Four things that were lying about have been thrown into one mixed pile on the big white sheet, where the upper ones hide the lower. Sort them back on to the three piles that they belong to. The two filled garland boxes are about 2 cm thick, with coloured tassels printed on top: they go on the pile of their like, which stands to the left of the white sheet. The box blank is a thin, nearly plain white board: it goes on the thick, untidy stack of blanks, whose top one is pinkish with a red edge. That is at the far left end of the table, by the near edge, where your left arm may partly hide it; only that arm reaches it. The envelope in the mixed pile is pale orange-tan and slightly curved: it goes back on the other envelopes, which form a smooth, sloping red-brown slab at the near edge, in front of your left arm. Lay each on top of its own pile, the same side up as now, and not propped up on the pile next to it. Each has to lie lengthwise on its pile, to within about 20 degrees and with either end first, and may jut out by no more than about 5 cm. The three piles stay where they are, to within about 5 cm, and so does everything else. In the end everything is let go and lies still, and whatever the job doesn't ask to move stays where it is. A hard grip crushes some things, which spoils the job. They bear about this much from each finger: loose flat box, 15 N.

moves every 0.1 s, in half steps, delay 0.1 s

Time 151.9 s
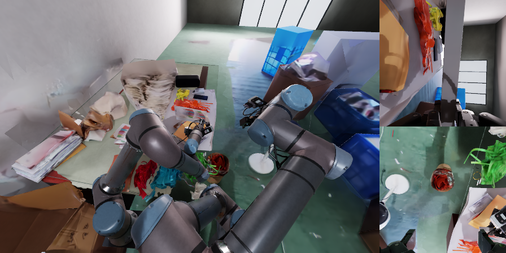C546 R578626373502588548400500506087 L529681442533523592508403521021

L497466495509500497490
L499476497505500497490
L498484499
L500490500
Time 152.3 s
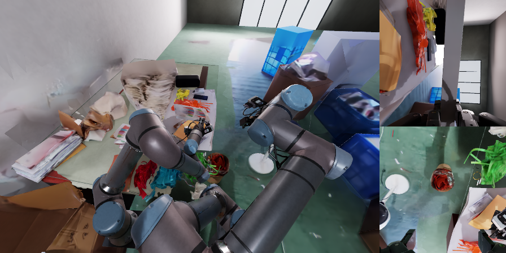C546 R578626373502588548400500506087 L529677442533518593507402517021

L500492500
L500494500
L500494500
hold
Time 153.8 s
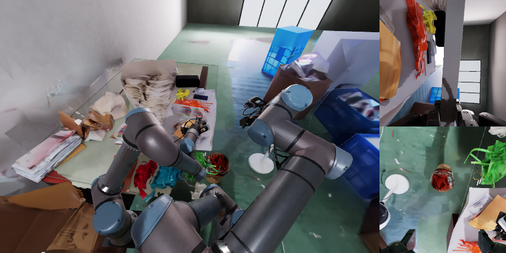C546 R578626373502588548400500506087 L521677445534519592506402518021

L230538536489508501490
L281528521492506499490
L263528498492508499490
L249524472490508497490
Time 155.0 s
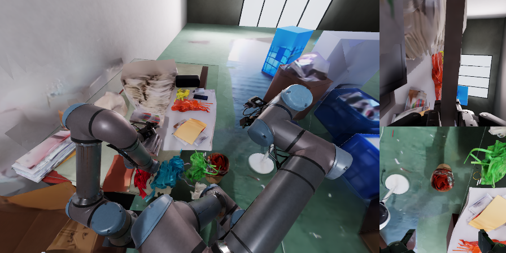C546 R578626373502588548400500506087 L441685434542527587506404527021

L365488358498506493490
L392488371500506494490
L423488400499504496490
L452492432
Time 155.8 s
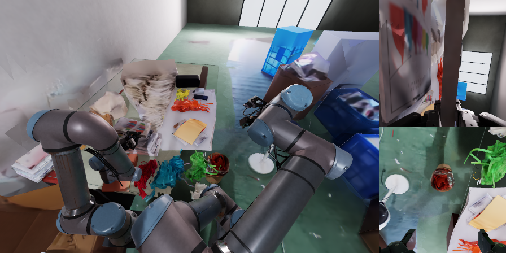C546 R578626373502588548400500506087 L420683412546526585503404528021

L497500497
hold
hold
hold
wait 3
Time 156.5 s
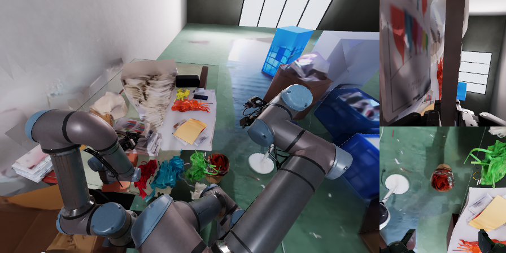C546 R578626373502588548400500506087 L420683412546526585503404528021

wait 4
L500512500
L501522498
L501534498
L501542496
L501546496
L501538496
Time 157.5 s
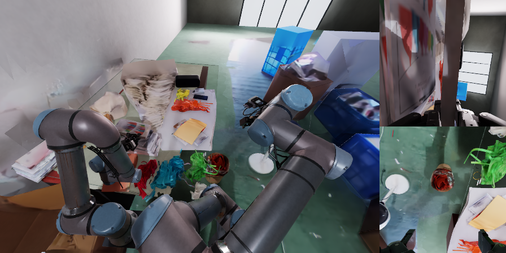C546 R578626373502588548400500506087 L420687411546526585503404528021

L501530498
L501522498
L501514503492502504515
L502508507482504509515
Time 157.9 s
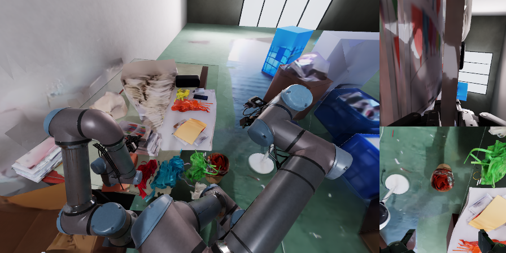C546 R578626373502588548400500506087 L420691411546526585503404528021

L502510507475506513518
L503510505470506516518
L503514503467506517518
L502516501465506518506
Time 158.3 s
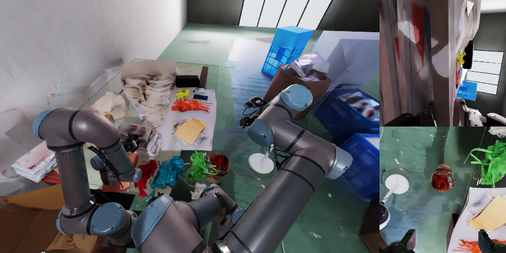C546 R578626373502588548400500506087 L420692412546536581508407537037

L497514491472504514500
L490508478480504510500
L485504468490502505500
L481502462495502503500
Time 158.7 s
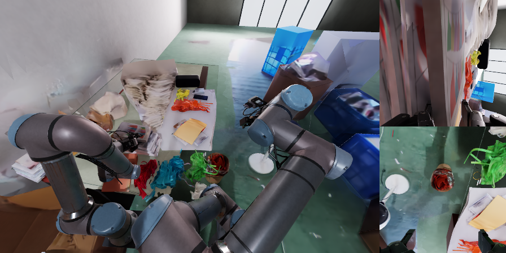C546 R578626373502588548400500506087 L420694411545548575514413547042

L479500460
L481500467
L481492467
L483484467
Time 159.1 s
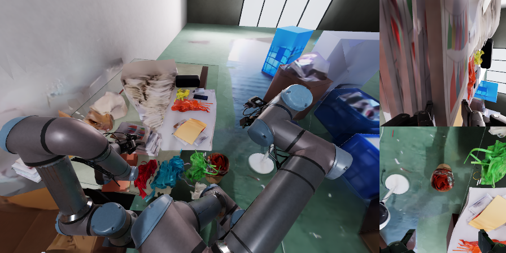C546 R578626373502588548400500506087 L418694407545550574515414549042

L484478470
L487470475500500500508
L489464482500500500508
L492458485500500500508
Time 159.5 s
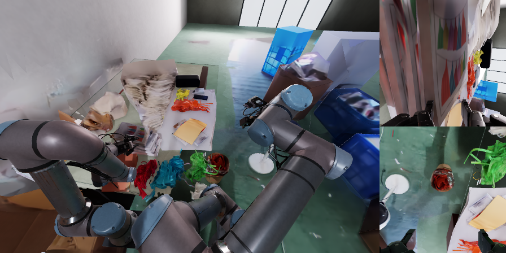C546 R578626373502588548400500506087 L416692404545550574515414549042

L493454489500500500508
L495462490
L496472492
L497482495
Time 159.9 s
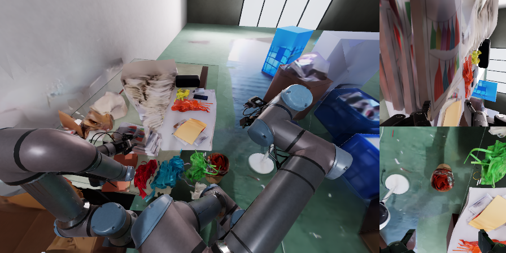C546 R578626373502588548400500506087 L415687402545550574515414549050

L499490497
L500494500
hold
hold
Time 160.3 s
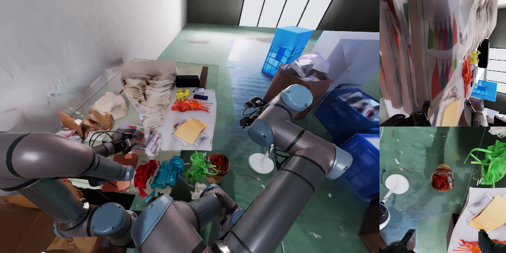C546 R578626373502588548400500506087 L415686402545550574515414549050

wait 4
L506500506499502504500
L522498524496508511500
L542492545495516522500
L563486558494526532500
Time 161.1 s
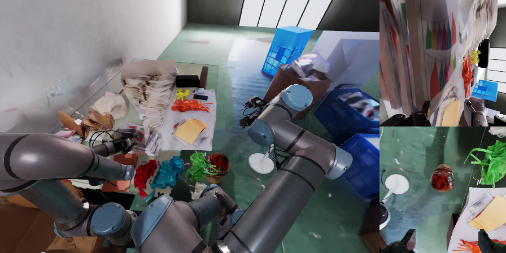C546 R578626373502588548400500506087 L416685404545551573518415549050

L575478562493530536500
L568478551493526534500
L550482535497520524500
L532488519497512516500
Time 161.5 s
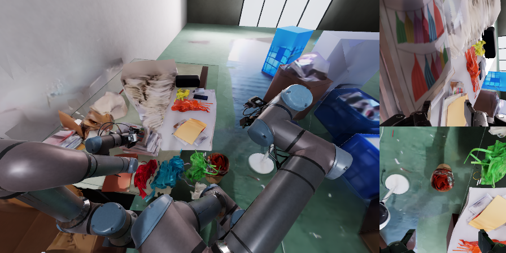C546 R578626373502588548400500506087 L423683410545559567533419548050

L518494510499506508500
L509496505
L506498502
hold
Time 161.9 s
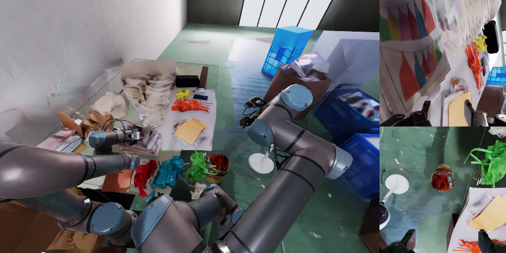C546 R578626373502588548400500506087 L426682412545561565539421548050

hold
hold
L503502505499502502500
L508506519498506506500
L520512544496512511500
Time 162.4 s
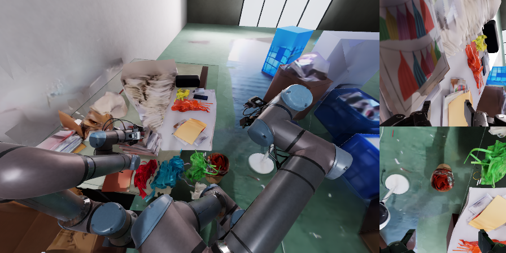C546 R578626373502588548400500506087 L427682412545561565539421547050

L533522569493520521500
L549530597493528529500
L567540620490538537500
L583548640488546544500
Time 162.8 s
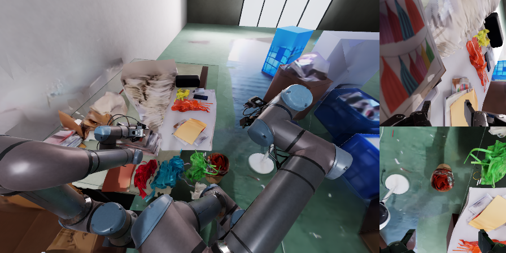C546 R578626373502588548400500506087 L430684419545566560549425546050

L601556652486556550500
L616562657487564555500
L629568654484572558500
L640572647484578558500
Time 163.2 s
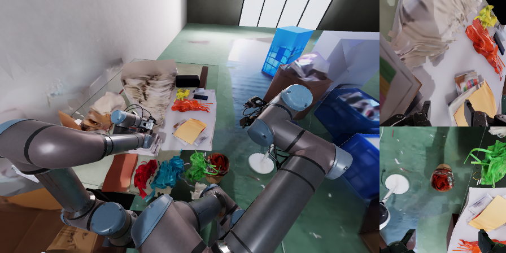C546 R578626373502588548400500506087 L441690437542578547571440536050

L648574635482584557500
L653576620482588557500
L654574604480592555500
L651572586480592550500
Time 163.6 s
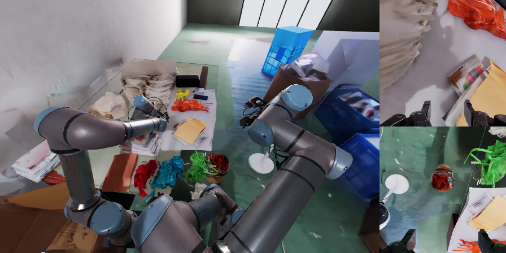C546 R578626373502588548400500506087 L461699456533591526593464507050

L646568568479590546500
L635564549478586541500
L623558535478582535500
L608552522480574531500
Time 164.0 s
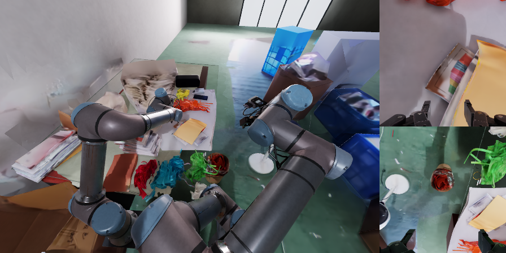C546 R578626373502588548400500506087 L476706464522597510595480478050

L591544512481564526500
L572536506485552520500
L552526502489538513500
L531518501493524508500
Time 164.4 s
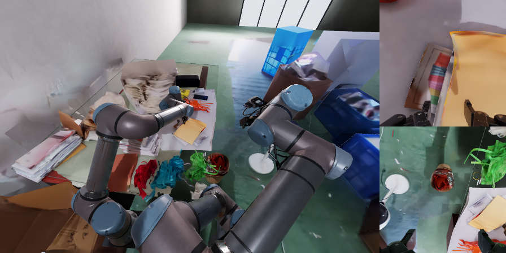C546 R578626373502588548400500506087 L488711466512599497588488453050

L516512501496512505500
L508510501497506503500
L502508501
L500506500
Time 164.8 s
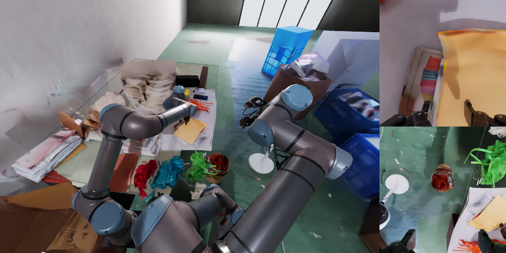C546 R578626373502588548400500506087 L491712466509599495584490447050

L500506500
hold
hold
hold
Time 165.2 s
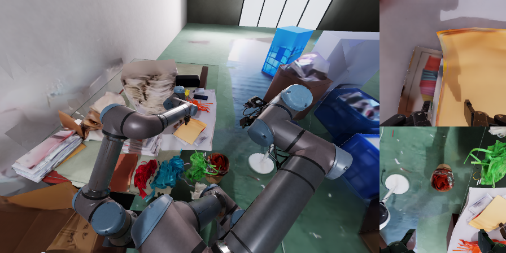C546 R578626373502588548400500506087 L491713466508599494584490446050

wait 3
L500510500
L499522497
L499534497
L499544497
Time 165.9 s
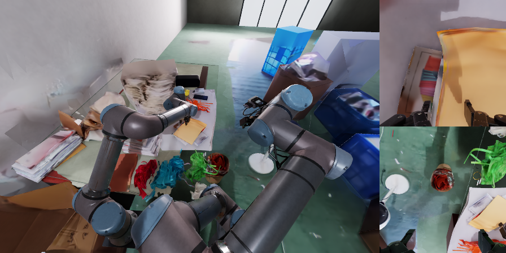C546 R578626373502588548400500506087 L491714466509599494584490447050

L499544497
L499534497500500500460
L501524498500500500460
L499516497500500500460
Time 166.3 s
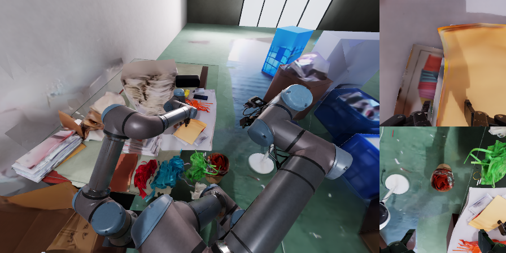C546 R578626373502588548400500506087 L491718466509599494584490447050

L501510498
L499508497500502500463
L499504497497502501477
L497500497497502501489
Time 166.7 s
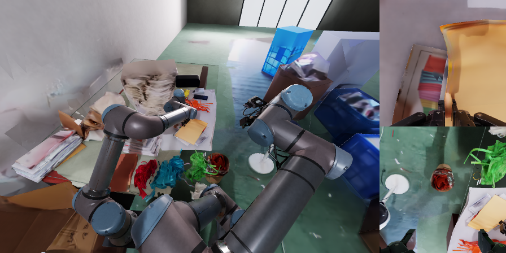C546 R578626373502588548400500506087 L491719466509599495584490447011

L497500497497502501490
L497502497500500500490
hold
hold
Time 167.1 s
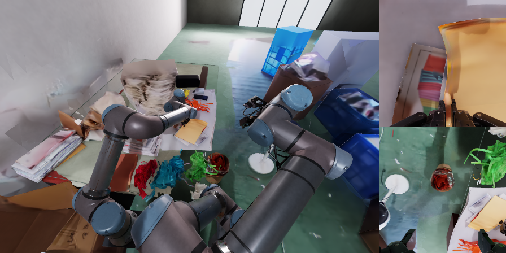C546 R578626373502588548400500506087 L491719466509599494584489446010

hold
hold
L498488499
L498476499
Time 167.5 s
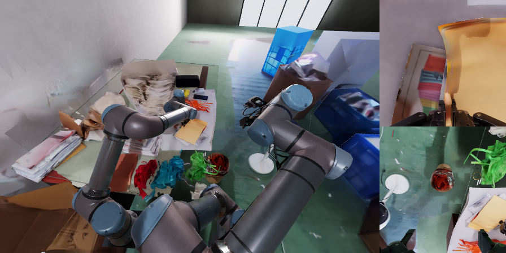C546 R578626373502588548400500506087 L491719466509599495584489447010

L498466499
L498454499
L499456502
L499454502
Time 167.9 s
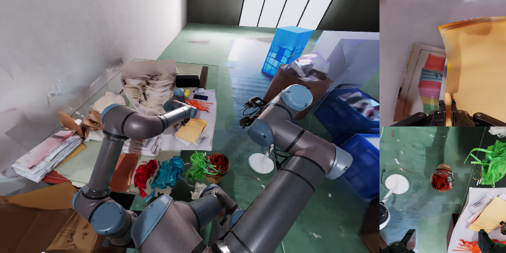C546 R578626373502588548400500506087 L491717465509599494584489447010

L499454502
L499450502
L499446502
L499454502
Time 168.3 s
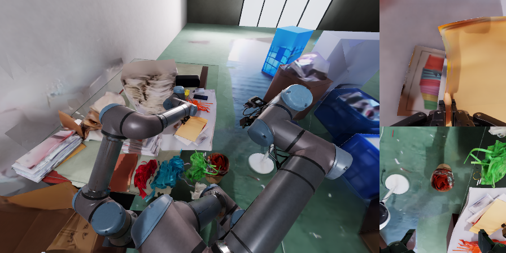C546 R578626373502588548400500506087 L491712465509599494584489447010

L499466502
L499476502
L500486500
L500490500
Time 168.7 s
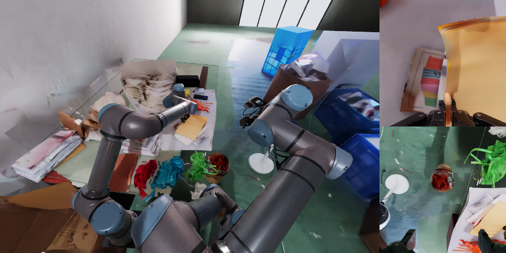C546 R578626373502588548400500506087 L491708465509599494584489447010

L500492500
L500496500
L499498502
hold
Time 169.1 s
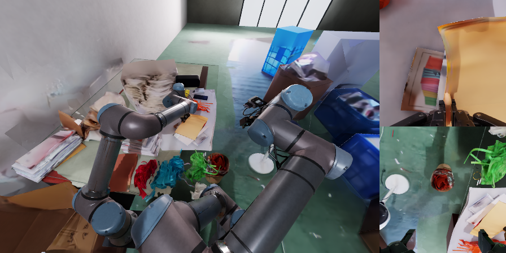C546 R578626373502588548400500506087 L491707465509599494584489447010

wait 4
L490496497
L469478492499498502491
L433448481499494502491
L389410465499490502491
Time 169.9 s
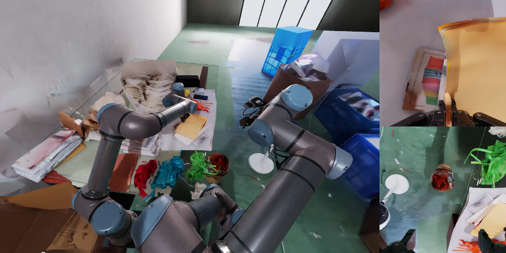C546 R578626373502588548400500506087 L490706465509599495584490447010

L344376444500486500491
L302348418502480501491
L334376428502484501491
L311366402502480501491
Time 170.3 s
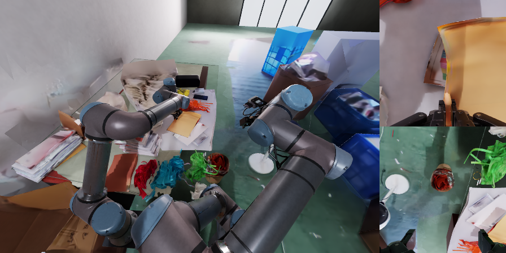C546 R578626373502588548400500506087 L473693460509600495587490451010

L287360371502478501491
L327388390500482500491
L301380355501478503491
L353416388499484502491
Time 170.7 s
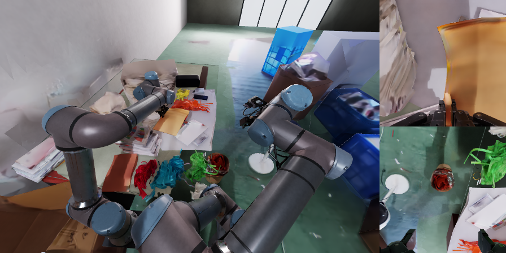C546 R578626373502588548400500506087 L450677448509600497591491459010

L326408348501480503491
L305406308501476503491
L340426336502480501491
L327430300501478503491
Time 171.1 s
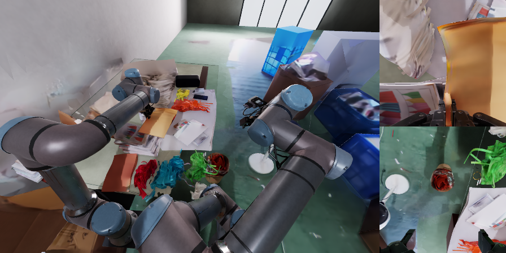C546 R578626373502588548400500506087 L429665431508600498594492466010

L376454347502484501491
L363460311501480503491
L357470282501476503491
L386480319499480502491
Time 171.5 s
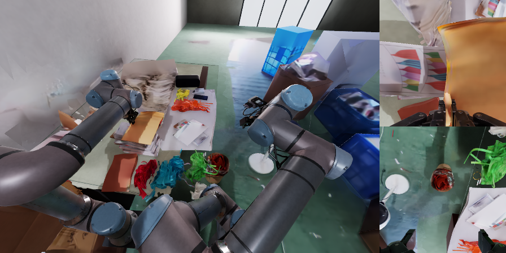C546 R578626373502588548400500506087 L411658409508600499596492474010

L385492295499478502491
L392506285499478502491
L398518274499478502491
L410528276501478503491
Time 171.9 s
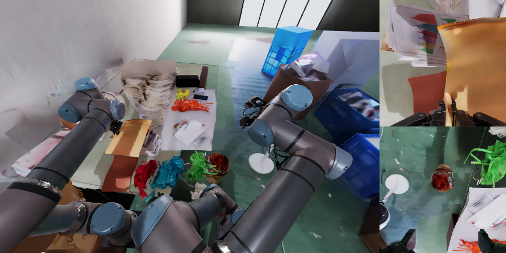C546 R578626373502588548400500506087 L397656385507600500598493483010

L426534298502480501491
L445536331502482501491
L464530377500488500491
L479522420500492500491
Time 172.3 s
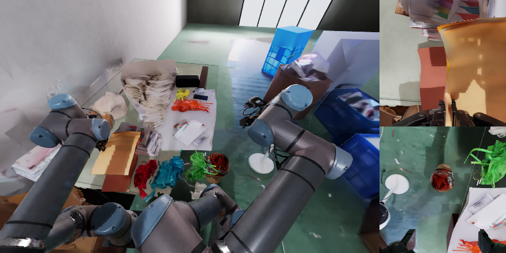C546 R578626373502588548400500506087 L387659361506600501599494492010

L489514455
L495510475
L497506489
L498504493
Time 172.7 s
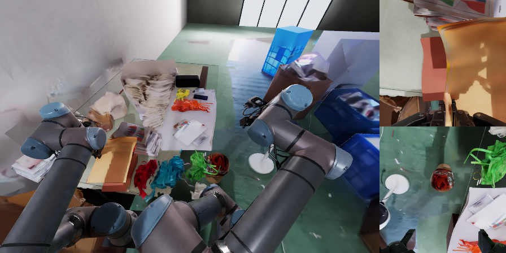C546 R578626373502588548400500506087 L385661353506600502600494494010

L499502496
hold
hold
hold
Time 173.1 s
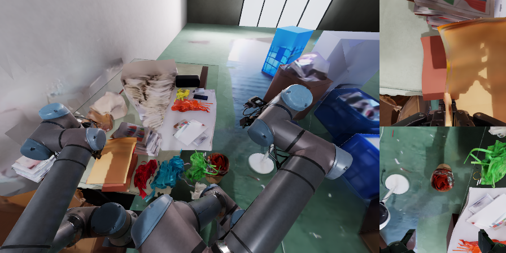C546 R578626373502588548400500506087 L385661353506600501600494494010

L497510510
L485538529
L466580554
L447626575
L427668584
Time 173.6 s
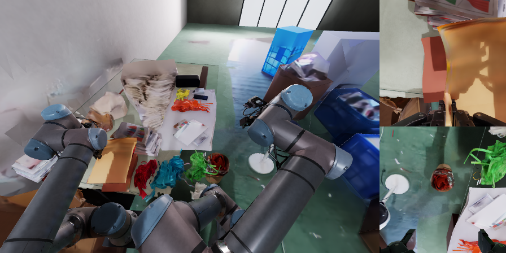C546 R578626373502588548400500506087 L383665355506600501600494494010

L415696576
L410704558
L417690537
L433650519
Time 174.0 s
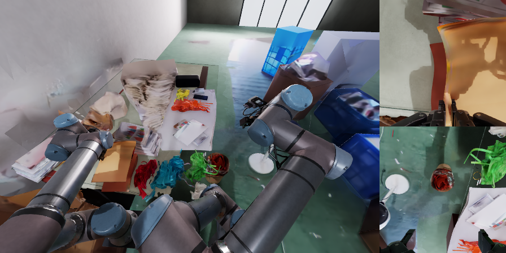C546 R578626373502588548400500506087 L374687365506600501600494494010

L456602507
L474560502
L487532502
L493514502
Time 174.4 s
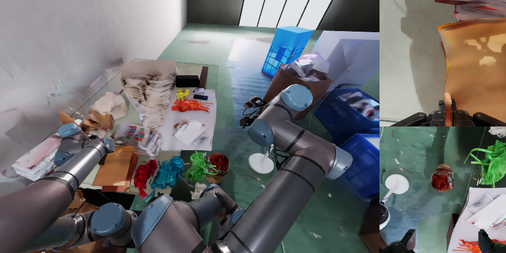C546 R578626373502588548400500506087 L367701366506600501600494494010

L497506501
hold
hold
hold
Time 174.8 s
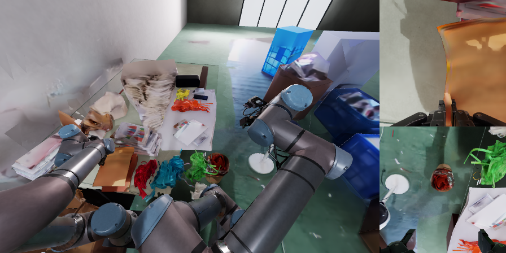C546 R578626373502588548400500506087 L367703366506600501600494494010

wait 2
L502510501
L502522501
L502534501
L502544501501502498491
L500548500
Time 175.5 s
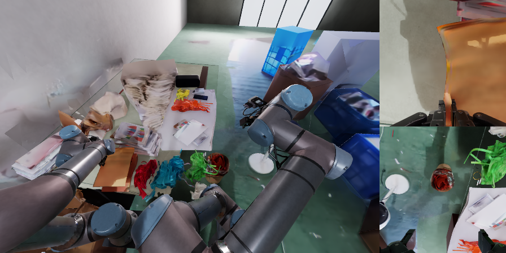C546 R578626373502588548400500506087 L367705366506600501600494494010

L500538500
L499538497501502496491
L499540497
L501544498
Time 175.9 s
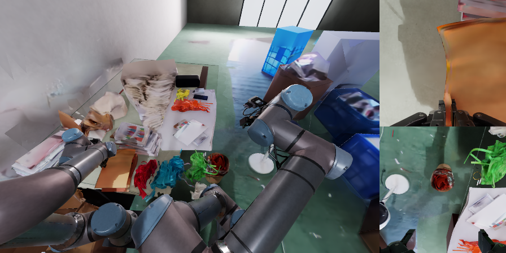C546 R578626373502588548400500506087 L367710366507600502600493493010

L501548498
L501550498501500496491
L500540500
L500528500501500498521
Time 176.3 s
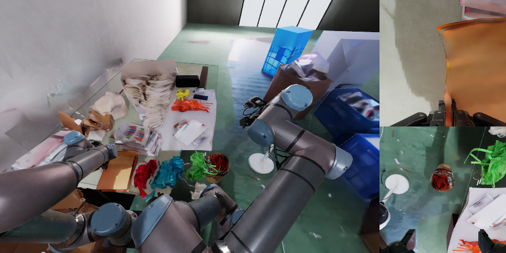C546 R578626373502588548400500506087 L367715366508600502599492493010

L498516499501500498521
L498508499500500500521
L498504499500500500521
L501502498500500500513
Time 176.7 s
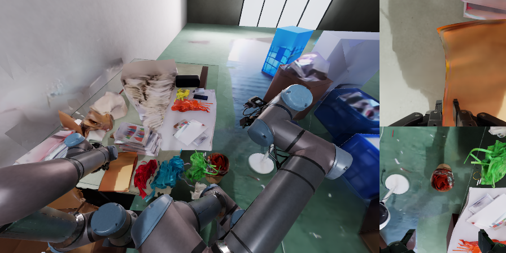C546 R578626373502588548400500506087 L367717366509600502599491493031

L501502498
hold
hold
hold
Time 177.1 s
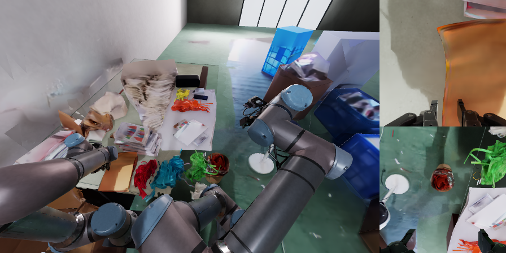C546 R578626373502588548400500506087 L367718366509600502599491493030

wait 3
L497488501500500500514
L496476501500500500514
L494464500500500500514
L491456501500500500514
